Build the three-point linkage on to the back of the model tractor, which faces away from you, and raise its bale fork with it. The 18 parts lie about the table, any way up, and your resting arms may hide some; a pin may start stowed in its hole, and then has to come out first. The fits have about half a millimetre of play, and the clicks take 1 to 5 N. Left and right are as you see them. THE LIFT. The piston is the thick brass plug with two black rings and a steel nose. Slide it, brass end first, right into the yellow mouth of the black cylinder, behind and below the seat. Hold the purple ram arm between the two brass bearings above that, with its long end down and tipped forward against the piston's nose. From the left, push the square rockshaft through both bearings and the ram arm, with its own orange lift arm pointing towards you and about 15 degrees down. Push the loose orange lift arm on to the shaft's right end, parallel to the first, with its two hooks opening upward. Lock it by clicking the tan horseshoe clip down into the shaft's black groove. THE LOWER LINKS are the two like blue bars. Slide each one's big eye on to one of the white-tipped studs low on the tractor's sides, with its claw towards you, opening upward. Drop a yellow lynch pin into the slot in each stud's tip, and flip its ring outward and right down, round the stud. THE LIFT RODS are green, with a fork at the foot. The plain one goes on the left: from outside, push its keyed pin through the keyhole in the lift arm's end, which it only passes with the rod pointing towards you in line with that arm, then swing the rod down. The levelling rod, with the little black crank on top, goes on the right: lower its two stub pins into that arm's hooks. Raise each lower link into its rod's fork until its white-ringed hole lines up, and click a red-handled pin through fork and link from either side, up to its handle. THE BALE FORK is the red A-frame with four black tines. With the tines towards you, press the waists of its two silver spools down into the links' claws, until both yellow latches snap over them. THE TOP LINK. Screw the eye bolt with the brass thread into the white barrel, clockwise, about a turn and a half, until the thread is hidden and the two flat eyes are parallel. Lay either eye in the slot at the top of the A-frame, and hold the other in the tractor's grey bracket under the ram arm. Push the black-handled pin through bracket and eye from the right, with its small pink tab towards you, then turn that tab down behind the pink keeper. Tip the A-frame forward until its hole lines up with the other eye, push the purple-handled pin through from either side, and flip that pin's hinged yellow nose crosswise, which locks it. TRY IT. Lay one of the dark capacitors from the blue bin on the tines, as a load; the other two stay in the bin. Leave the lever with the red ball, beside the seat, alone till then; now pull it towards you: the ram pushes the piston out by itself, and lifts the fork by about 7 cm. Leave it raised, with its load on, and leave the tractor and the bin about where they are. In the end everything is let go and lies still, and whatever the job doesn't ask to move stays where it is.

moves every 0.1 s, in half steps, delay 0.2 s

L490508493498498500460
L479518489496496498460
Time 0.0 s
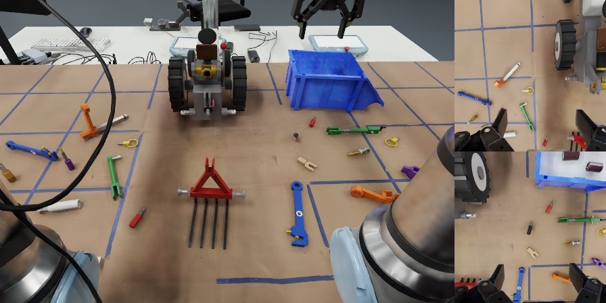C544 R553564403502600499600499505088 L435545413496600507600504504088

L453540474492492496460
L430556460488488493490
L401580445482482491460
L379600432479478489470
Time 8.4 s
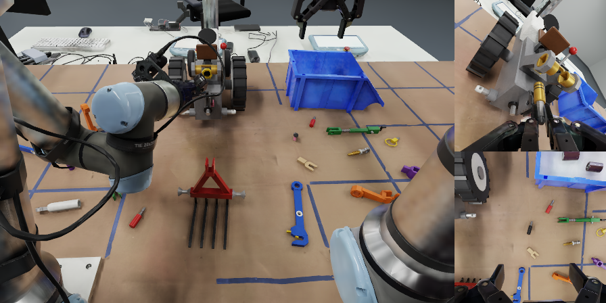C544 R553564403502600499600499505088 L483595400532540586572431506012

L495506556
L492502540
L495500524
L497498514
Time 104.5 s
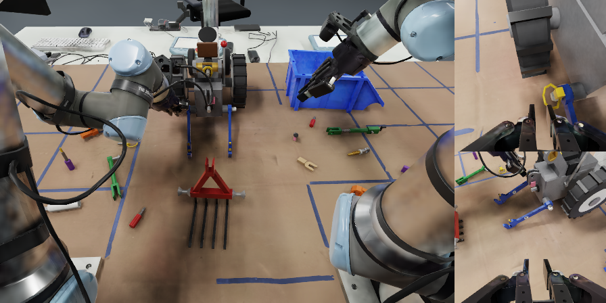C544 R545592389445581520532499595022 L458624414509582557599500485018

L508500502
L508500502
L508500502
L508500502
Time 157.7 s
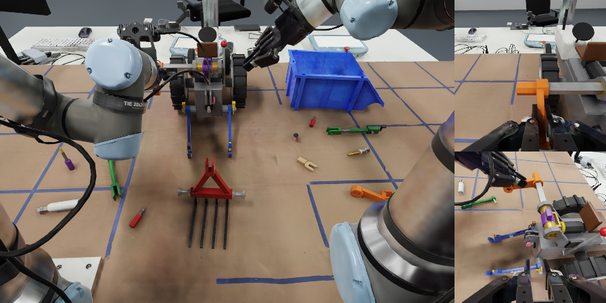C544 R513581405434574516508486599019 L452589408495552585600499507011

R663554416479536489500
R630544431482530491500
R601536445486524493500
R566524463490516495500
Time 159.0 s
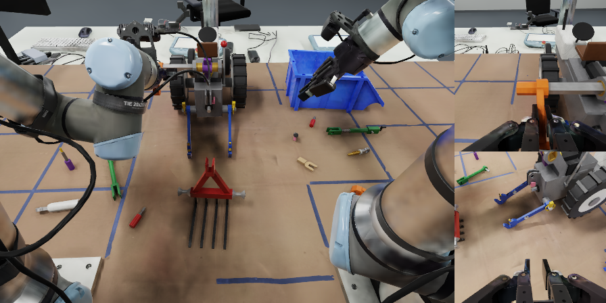C544 R545591389445581519531499595019 L452589408495552585600499507011

L506502500
L506502500
L506502500
L508502500
L508502500
L508502500
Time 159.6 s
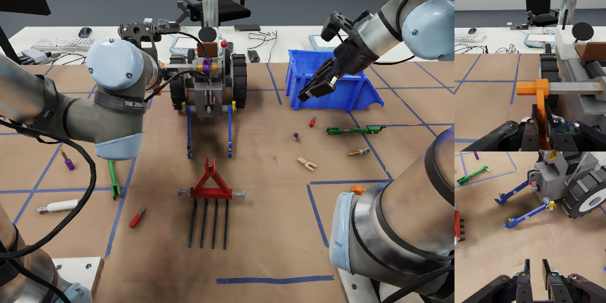C544 R545592388445581519531499595019 L452589408495552585600499507011

L506500500
L506500500
L506500500
L508502500
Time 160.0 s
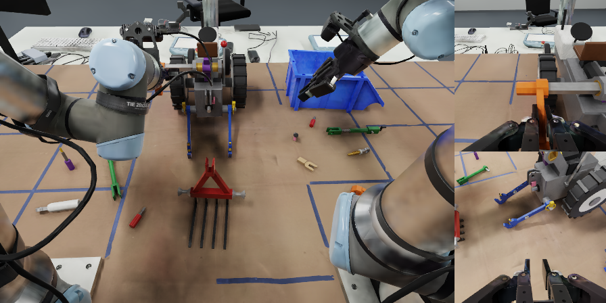C544 R545592389445581519531499595019 L453590408495552585600499507011

L508502502
L506502502
L506502502
L506502500498502498490
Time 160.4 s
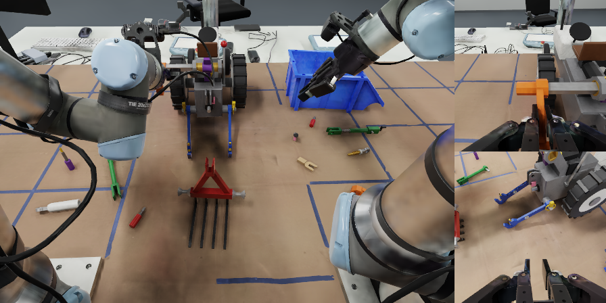C544 R545592389445581519531499595019 L454590408495552585600499507010

L508502500
L508502500
L506500500
L506500500
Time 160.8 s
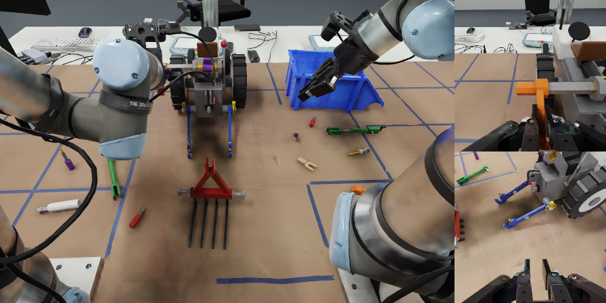C544 R545591389445581519531499595019 L454590408495553585600499506010

L508498500
L508498500
L508498500
L508500500
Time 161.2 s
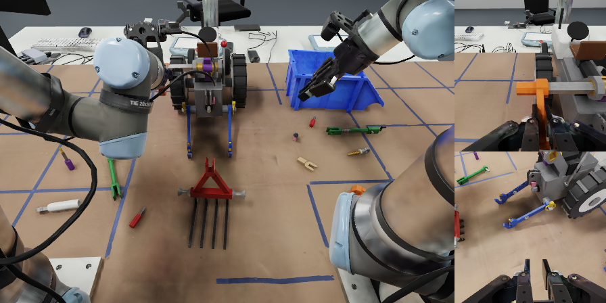C544 R545591389445581519531499595019 L455590408496553585600498506010

L506500500
L506500502
L506500502
L506500502
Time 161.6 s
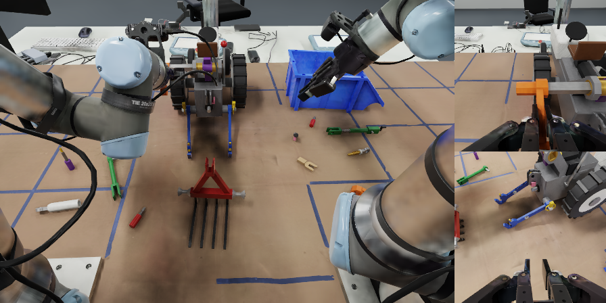C544 R545591389445581519531499595019 L456590408496553585600498506010

L506500500
L506500500
L504500500
hold
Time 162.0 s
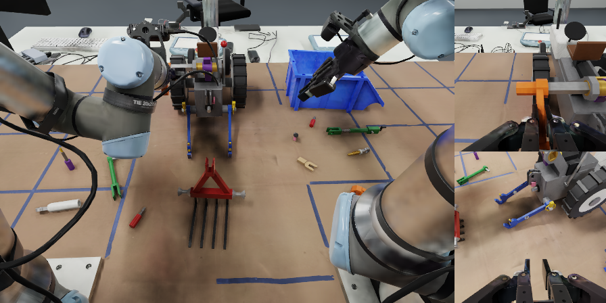C544 R545591389445581519531499595019 L457590408496553585600498506010

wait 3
L506500500
L512500501
L518500501
L522500501
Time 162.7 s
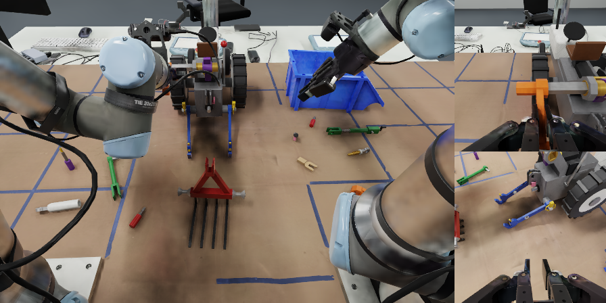C544 R545591389445581519531499595019 L458590408496553585600498506010

L526500501
L528500501
L528500501
L530502502
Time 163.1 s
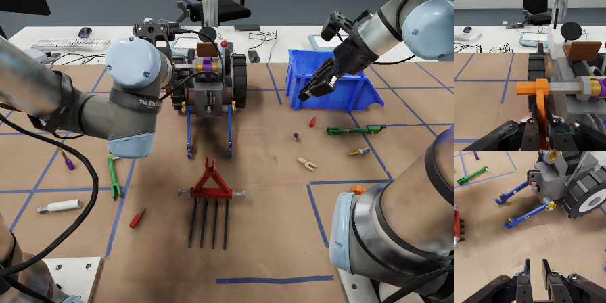C544 R545591389445581519531499595019 L460590408496553585600498506010

L530502502
L530502502
L530502502
L530500502
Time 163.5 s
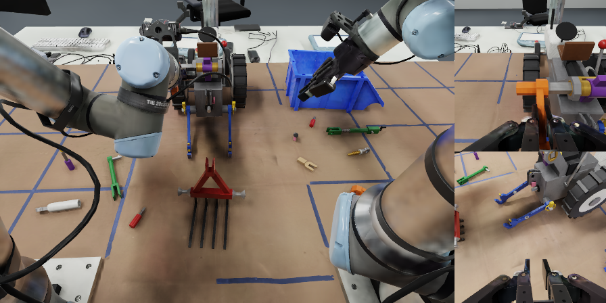C544 R545591389445581519531499595019 L464590409496553585600498506010

L530500502
L530500502
L528500501
L526500501
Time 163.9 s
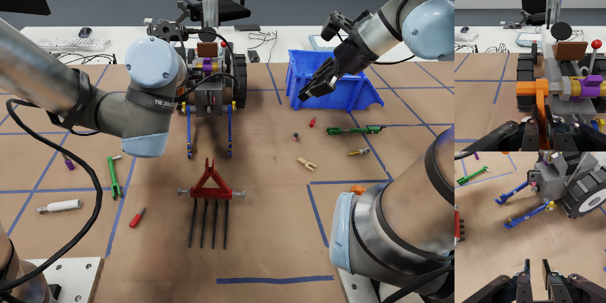C544 R545591389445581519531499595019 L467590409496553585600498506010

L522502501
L518502501
L512502501
L508502500
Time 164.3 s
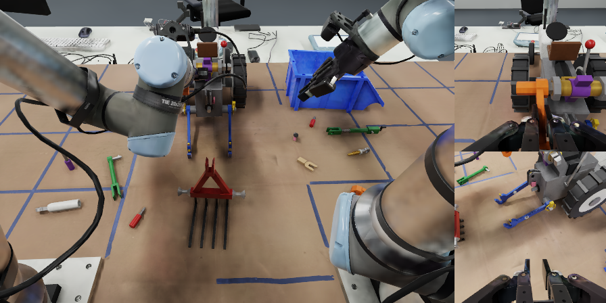C544 R545591389445581519531499595019 L470590409496553585600498506010

L504502500
hold
hold
hold
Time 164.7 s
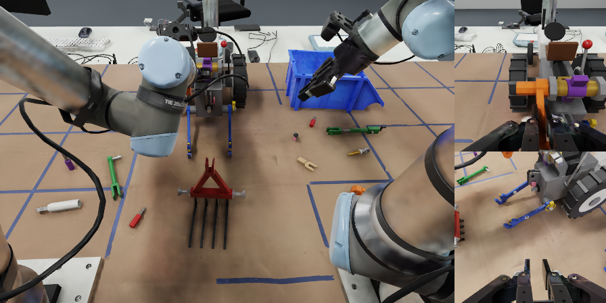C544 R545591389445581519531499595019 L472590409496553585600498506010

hold
L500500500500500500514
L500500500500500500512
L500500500500500500512
L500500500500500500512
L500500500500500500506
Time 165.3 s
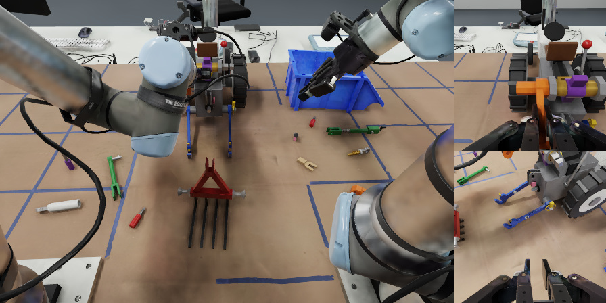C544 R545591389445581519531499595019 L472590409496553585600498506013

hold
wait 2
R508506494496500494507 L498496494
R515512487495502490507 L499492488
R534526470487502477507 L495482472498504502500
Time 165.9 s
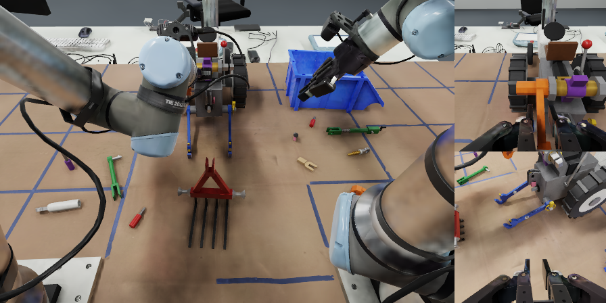C544 R545592389445581519531499595019 L472590409496553585600498506022

R550536455482502467507 L490472457496508502500
R572554434473504451500 L473458445488522507500
R590566419467504438500 L455448434479536511500
R605576405464506430500 L426450428471558517500
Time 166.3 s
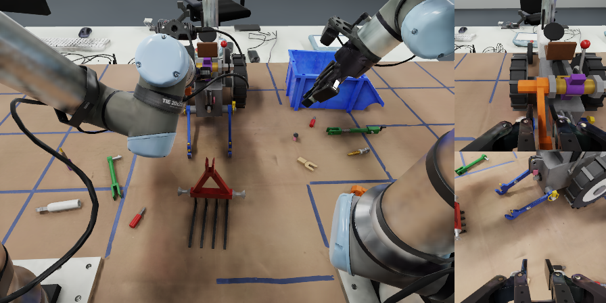C544 R549595385452586515532501595027 L471588407497553584600499505022

R613580398462506424500 L402456423463576518500
R618584394460506420500 L382480416461594520500
R620584392460506418500 L373500409459606518500
R622584392462506418500 L369522403463614512500
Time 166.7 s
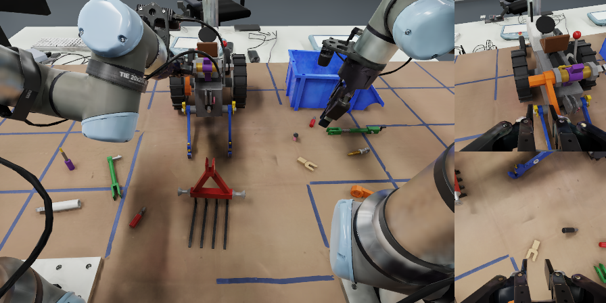C544 R562605373482598500536506593027 L461582398513565575597506478022

R622582392462506416500 L371538403468616508500
R592562419473504437500 L398532421478592501500
R582554428477504443500 L402536425482590497500
R573548436479504449500 L404534429484588493500
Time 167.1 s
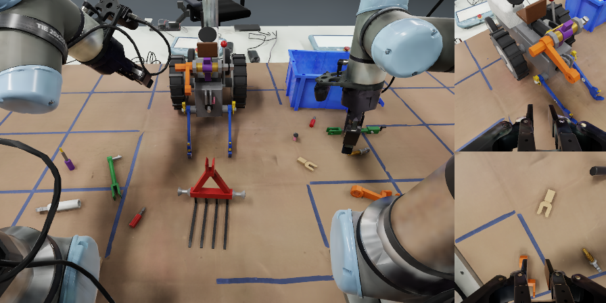C544 R575614362512598486540509591027 L448585389533577555582506443022

R561542445482504457500 L419530440488574493500
R553536453486502463500 L432524450492560494500
R536524468491502474500 L456514468496540494500
R521514479495500484500 L473508481498524496500
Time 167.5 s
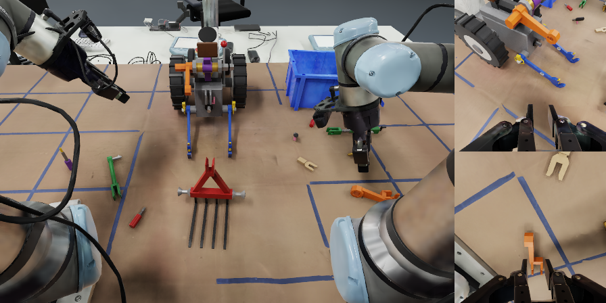C544 R584620353532592476543508590027 L436590381549580533556499417022

R511508489496500492500 L487504489498514496500
R504504494 L492502496500506498500
L496500498
hold
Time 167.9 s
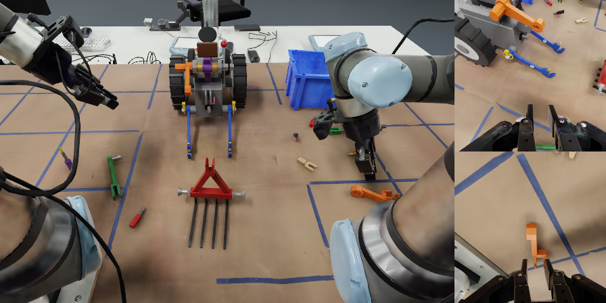C544 R588623350540588474544507589027 L432591377555580525545497411022

hold
hold
hold
hold
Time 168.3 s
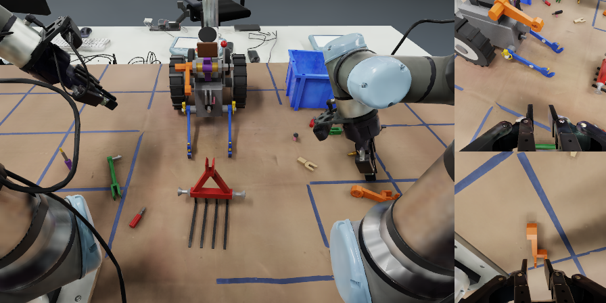C544 R588623350540587473544507589027 L432591377556579525544497410022

R504508498
R506516496502498502500
R514536493504496504500
R520550491504494504500
R523558489504494504500
R523558487504494504500
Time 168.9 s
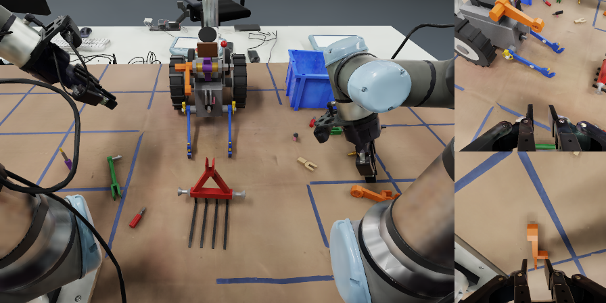C544 R588625350540588474544507590027 L432591377555579525544497410022

R523554487
R521548487
R516540491
R514532493
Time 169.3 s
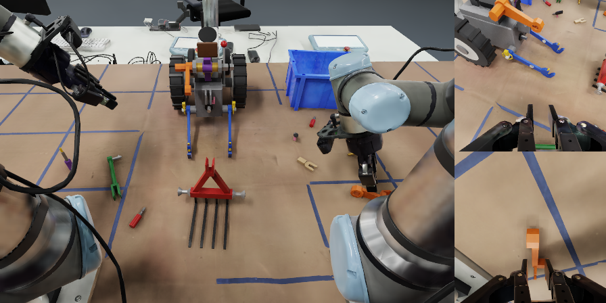C544 R591632348539589476541506591027 L432591377555579525544497410022

R510520495
R508512498
R504506500500500500474
R502500500500500500474
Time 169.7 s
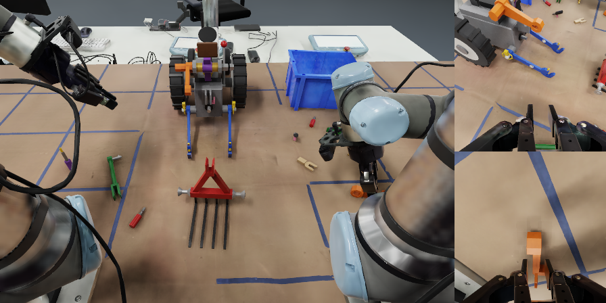C544 R593636347539589477541506591026 L432591377555579525544497410022

R500500500500500500474
R500498500
R500498500500500500481
R502498502500500500491
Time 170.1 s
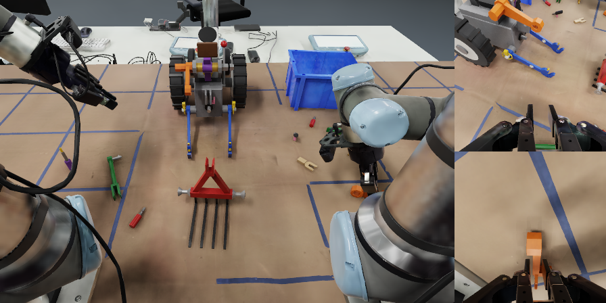C544 R593636347539589476541506591015 L432591377555579525544497410022

R502498502500500500491
R502498502500500500491
hold
R502492502 L507498510500502498478
R500484502 L515498523502502496478
R498466502 L531494550505506490478
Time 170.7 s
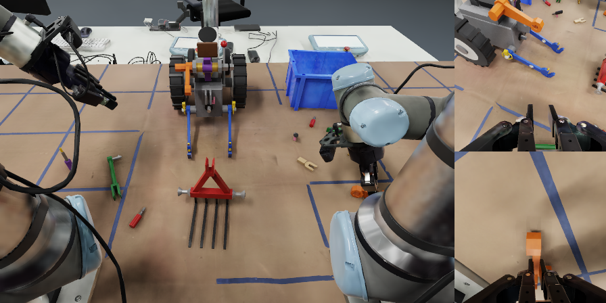C544 R593636347539589476541507591010 L432591377555579525544497410022

R494450504502502500491 L548492575507508486490
R475432517504508500491 L569490606511510479491
R458420530506516502491 L585488631513512475500
R425416552510526503491 L597486647516514471500
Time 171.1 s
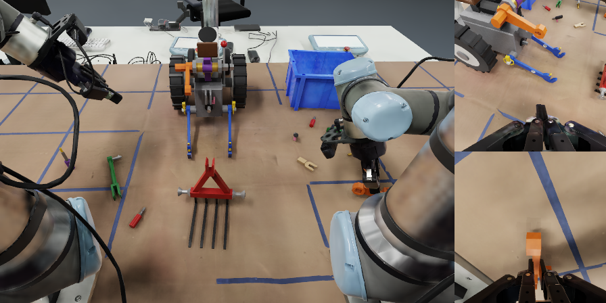C544 R593633347539589476541506591010 L435591382559577525542497410000

R398416571512536505491 L604486658518514469500
R373420590514546505491 L600488649518514469500
R355424603516552505491 L593488639516514471500
R342428610516558505491 L576490612513510477500
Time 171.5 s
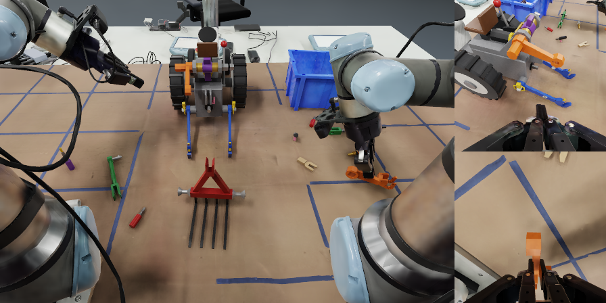C544 R584622354535591476551503586010 L447589401569567526537498407000

R336428614516560505491 L560492587511508483500
R332430615514560507491 L541494558507506488500
R330430617514562507491 L524496533504504492500
R330430617512562507491 L513498519
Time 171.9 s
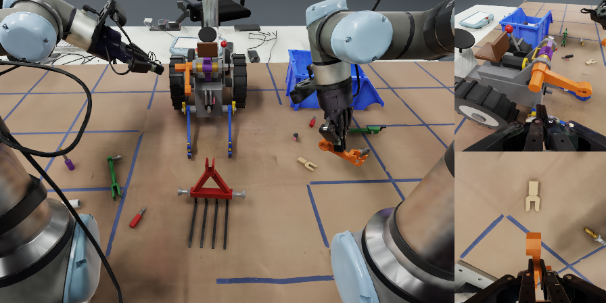C544 R568614366528593475568499573010 L455588413576559526533500406000

R330430619512562507491 L508498508
R330430619510562505491 L504498504
R330432619508562504491 L502498502
R330432617506564504491
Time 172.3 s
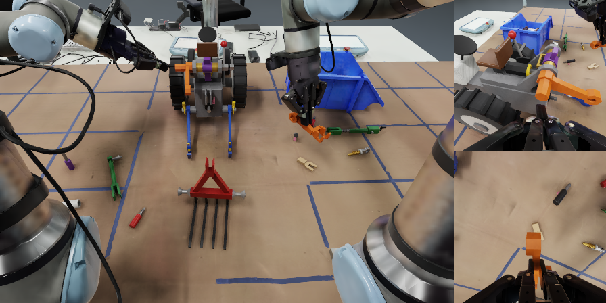C544 R548605381519595475585497553010 L457588416578557526532500405000

R330432617506564506491
R342438608504558504491
R355444601502554504491
R384456580502544504491
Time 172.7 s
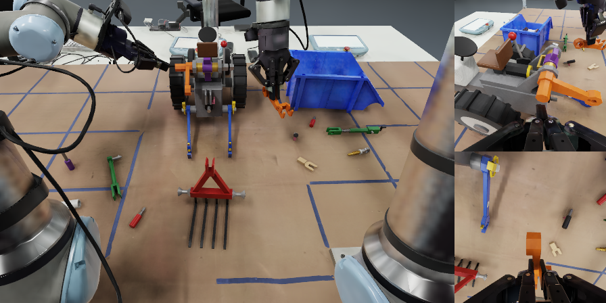C544 R528596396510596474596498529010 L458588417578557526531500405000

R409466561500534504491
R440480539500522502491
R463490522500514502491
R477496511500506500491
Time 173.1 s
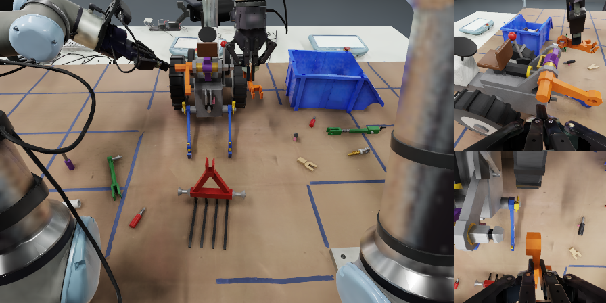C544 R513590406503596474599499510010 L458588417578557526531500405000

R488500505
R492502502
R494504500
R496504500
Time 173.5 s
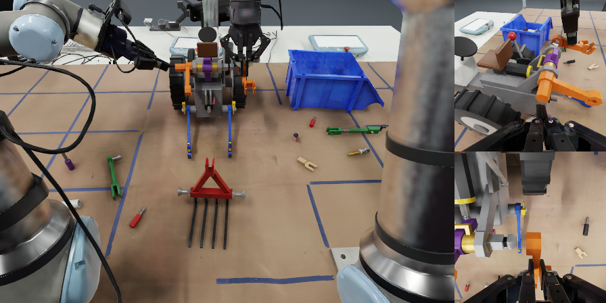C544 R510588408502597474600500506010 L458588417578557526531500405000

R498504498
hold
hold
hold
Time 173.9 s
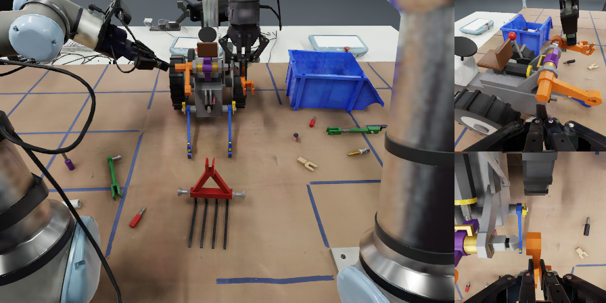C544 R509589408502596474600499506010 L458588417578557526531500405000

hold
L504500500
L508500502
L512500503
L518502503
L518502503
L516502503
L514502501
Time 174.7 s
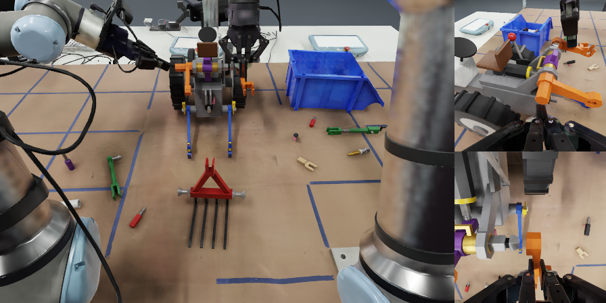C544 R509589408502596474600499506010 L459588417578557526532500405000

L510502501
L508502500
L504502500
hold
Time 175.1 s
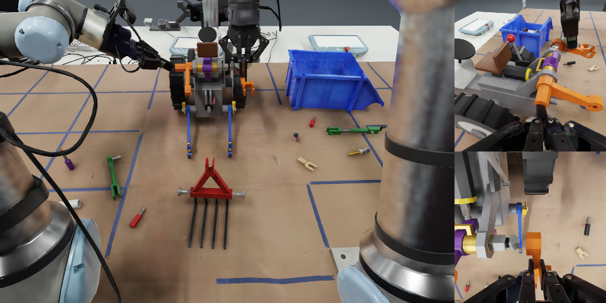C544 R509589408502596474600500506010 L460588417578557526532500405000

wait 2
R498500502502500502491
R494498504504500504491
R490498505506500506491
R488500505508500506491
R488500503506500506491
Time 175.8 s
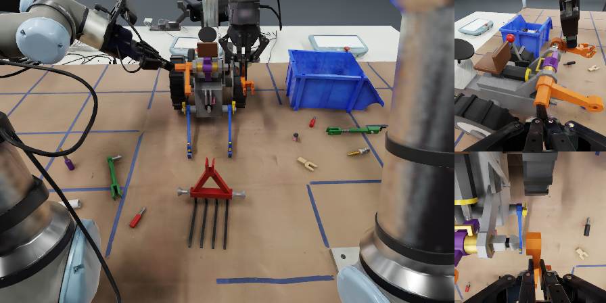C544 R509589409501597475600500506010 L461588417578557526531500405000

R488500501
R490502499
R490502499
R488502497
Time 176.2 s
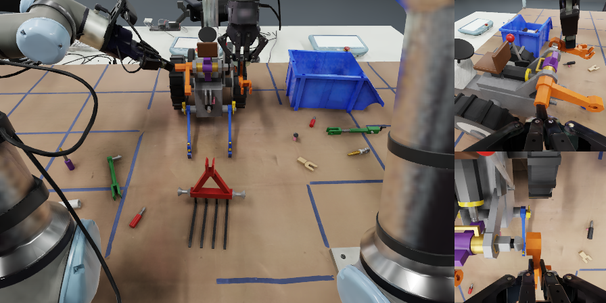C544 R508588409499597477600503506010 L461588417578557526531500405000

R488502497
R484502497
R480502497
R476504497
